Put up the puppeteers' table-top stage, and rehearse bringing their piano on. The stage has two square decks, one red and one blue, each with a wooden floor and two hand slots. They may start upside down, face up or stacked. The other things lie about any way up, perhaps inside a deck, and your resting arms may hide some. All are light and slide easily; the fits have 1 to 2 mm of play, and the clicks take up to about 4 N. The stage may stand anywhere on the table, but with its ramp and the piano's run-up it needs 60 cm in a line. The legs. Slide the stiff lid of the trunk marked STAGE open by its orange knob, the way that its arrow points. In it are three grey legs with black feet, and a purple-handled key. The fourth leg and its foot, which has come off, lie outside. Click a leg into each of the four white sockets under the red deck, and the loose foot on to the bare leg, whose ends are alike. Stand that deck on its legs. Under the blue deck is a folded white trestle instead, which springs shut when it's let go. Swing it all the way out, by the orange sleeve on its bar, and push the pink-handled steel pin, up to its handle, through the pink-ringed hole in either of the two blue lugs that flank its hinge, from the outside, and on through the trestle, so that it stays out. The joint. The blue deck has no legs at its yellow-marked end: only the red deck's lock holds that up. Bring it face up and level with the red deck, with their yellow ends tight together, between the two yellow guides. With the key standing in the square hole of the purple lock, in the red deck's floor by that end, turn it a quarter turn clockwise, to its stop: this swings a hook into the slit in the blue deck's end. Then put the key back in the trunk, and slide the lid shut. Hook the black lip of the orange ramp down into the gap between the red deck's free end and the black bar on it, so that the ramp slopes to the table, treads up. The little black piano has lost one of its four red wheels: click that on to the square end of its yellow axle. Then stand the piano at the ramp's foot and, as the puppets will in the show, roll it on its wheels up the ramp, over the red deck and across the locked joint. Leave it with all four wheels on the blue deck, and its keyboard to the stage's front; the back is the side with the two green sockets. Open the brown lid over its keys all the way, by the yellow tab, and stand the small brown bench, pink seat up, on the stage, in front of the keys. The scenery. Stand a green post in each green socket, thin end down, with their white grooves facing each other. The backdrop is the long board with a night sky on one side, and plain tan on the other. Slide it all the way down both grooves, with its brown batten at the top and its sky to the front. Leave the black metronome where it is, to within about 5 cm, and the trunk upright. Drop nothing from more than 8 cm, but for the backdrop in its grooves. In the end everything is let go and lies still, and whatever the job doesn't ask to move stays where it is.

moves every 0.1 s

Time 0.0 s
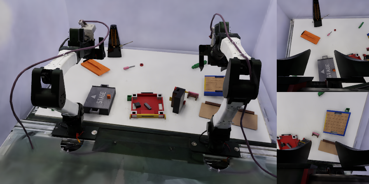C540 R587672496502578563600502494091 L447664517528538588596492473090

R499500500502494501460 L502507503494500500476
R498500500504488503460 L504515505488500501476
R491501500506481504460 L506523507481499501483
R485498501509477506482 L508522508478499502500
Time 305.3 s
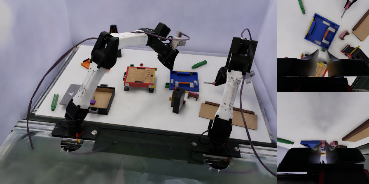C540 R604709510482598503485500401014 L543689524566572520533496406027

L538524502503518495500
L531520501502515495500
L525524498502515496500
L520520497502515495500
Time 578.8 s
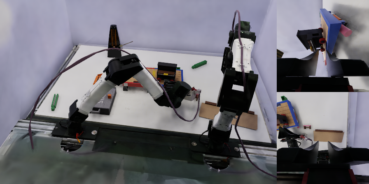C540 R601666475515583554595502470033 L536701506507517598498599483026

L503500517
L504500515
L505500512
L505500511
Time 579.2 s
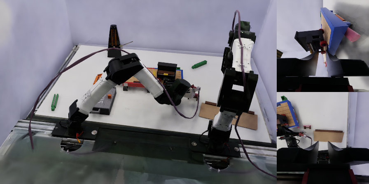C540 R601666475515583554595502470033 L536701510506517598498599483026

L505500511
L505500512
L505500512
L505500512
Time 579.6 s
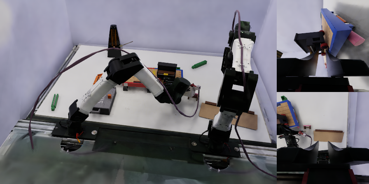C540 R601666475515583554595502470033 L536701512506517598498599483026

L504501512
L504501512
L504501512
L503502513
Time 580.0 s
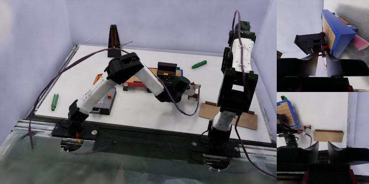C540 R601666475515583554595502470033 L537700514506517598499599483026

L503502513
L503502513
L502503514500502501500
L502503514
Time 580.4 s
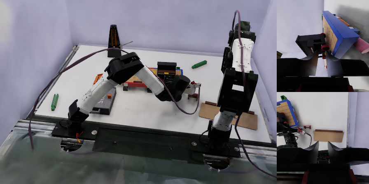C540 R601666475515583554595502470033 L538700516507517598499599483025

L501503511
L501504510
L501504500
L500504492
L499504484
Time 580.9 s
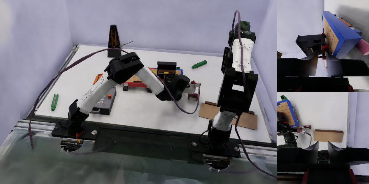C540 R601666475515583554595502470033 L538700517507517598499599483025

L497504478
L496504479
L497495482
L498485488
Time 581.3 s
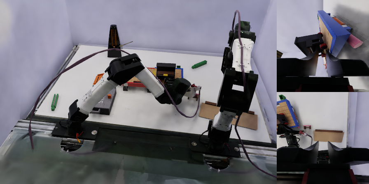C540 R601666475515583554595502470033 L538701512507517598499599484025

L497477491
L497470492
L497472493
L498476494
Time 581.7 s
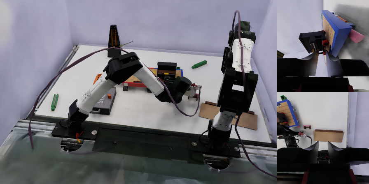C540 R601666475515583554595502470033 L537698511507518598496598482025

L498480496
L498483496
L499483496501501497500
L499483496501501497500
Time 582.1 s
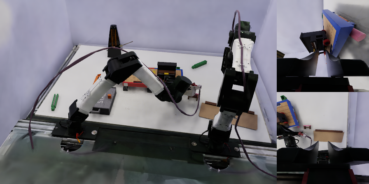C540 R601666475515583554595502470033 L537697511507518598496598482025

L499484496501501497500
L499488497
L500495499
hold
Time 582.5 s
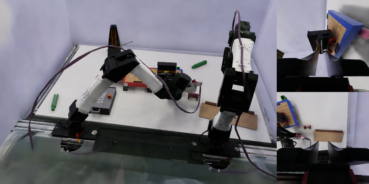C540 R601666475515583554595502470033 L537693510508517598499599483025

L500504501
L500504501
L500504501
L500504501
L500503501
L500503501
L500503501
L500503501
L500503501
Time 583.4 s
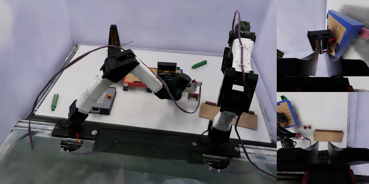C540 R601666475515583554595502470033 L537693510508517598499599483025

L500503501500500501475
L500503502499499500475
L500504504499499500485
L500504506
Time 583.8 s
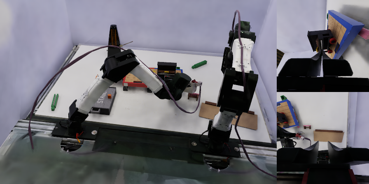C540 R601666475515583554595502470033 L537693510508517598499599483000

L501504508
L502503509
L502503511
L504503511
L506501511
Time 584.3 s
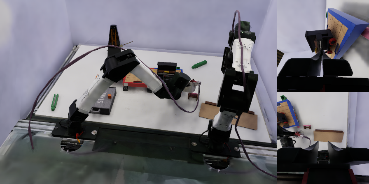C540 R601666475515583554595502470033 L536694512507517598498599483000

L507500511
L507499511
L506498512
L506498512
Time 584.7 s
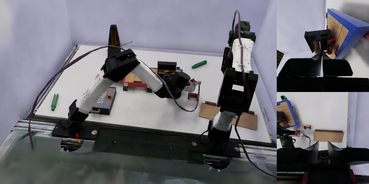C540 R601666475515583554595502470033 L536694514507518598498598483000

L506498513
L507498512
L507498512
L507498510
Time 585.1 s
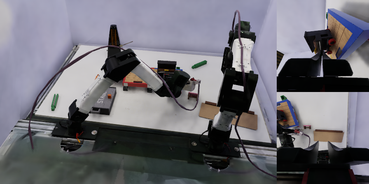C540 R601666475515583554595502470033 L536694516507518598497598482000

L507498508
L506498507
L506498506
L506498506
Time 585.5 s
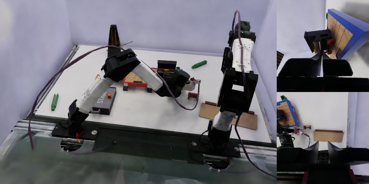C540 R601666475515583554595502470033 L537694516507518598497598482000

L506498506
L505498505
L503498503
L501499501
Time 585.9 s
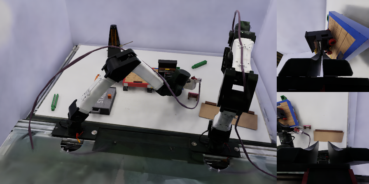C540 R601666475515583554595502470033 L538694518507518598499598482000

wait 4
L501498497
L502496495
L503494494
L503493493
L501492494
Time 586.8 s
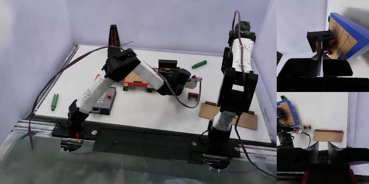C540 R601666475515583554595502470033 L538693518508517598500599483000

L499492494
L499490494
L498488495
L498486496
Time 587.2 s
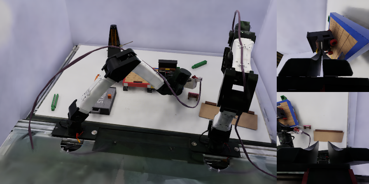C540 R601666475515583554595502470033 L539693518507518598499598482000

L498484496
L498482497
L498480497
L499478498
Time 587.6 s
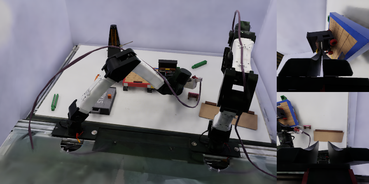C540 R601666475515583554595502470033 L539693518507518598498598482000

L499477498
L499475499
L499475499
L498475500
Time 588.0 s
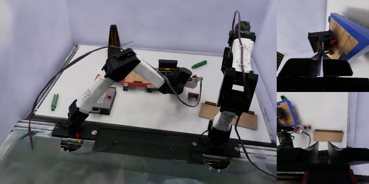C540 R601666475515583554595502470033 L539692518507518598497598482000

L498474502
L498474503
L497473504
L497474505
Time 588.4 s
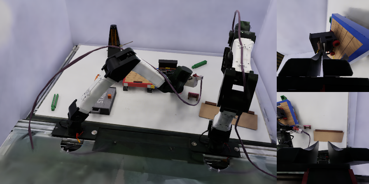C540 R601666475515583554595502470033 L539691519507518598497598482000

L497475505
L498476506
L498476506
L498478505
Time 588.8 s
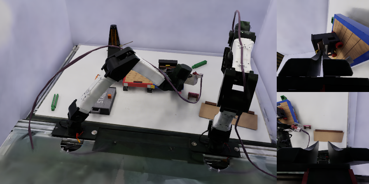C540 R601666475515583554595502470033 L540689521507518598498598482000

L498480505
L498481503
L498482502
L498484500
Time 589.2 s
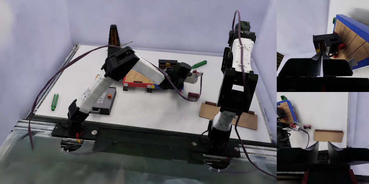C540 R601666475515583554595502470033 L540688523507518598499598482000

L497485499
L497485499
L497485499
L498485499
L498485499
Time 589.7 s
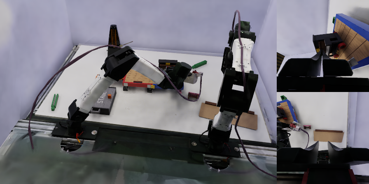C540 R601666475515583554595502470033 L539688523507519598497598482000

L498486499
L499489500
L500496500
L500503500
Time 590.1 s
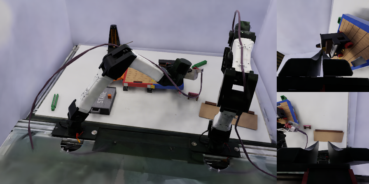C540 R601666475515583554595502470033 L539683523508517598500598483000

L500507500
L500507500
L500507500
L500507500
L500507500
L500507500
L500506500
L500506500
L500506497
L500506493
L500505490
L499505487
L498504484
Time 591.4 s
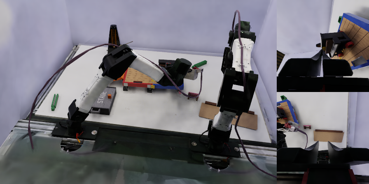C540 R601666475515583554595502470033 L539682523507517598500599483000

L498503481
L497502481
L496500483
L495496484
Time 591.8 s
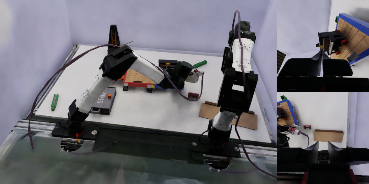C540 R601666475515583554595502470033 L540684519507517598498598483000

L494494485
L494492484
L494490487
L495488489500500497500
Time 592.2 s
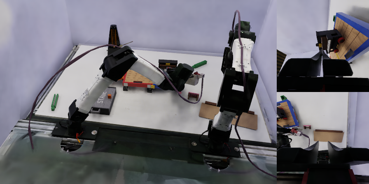C540 R601666475515583554595502470033 L539685516507518598496598482000

L494487492500500496500
L494487493500500496500
L494488493500500497500
L495488493500500497500
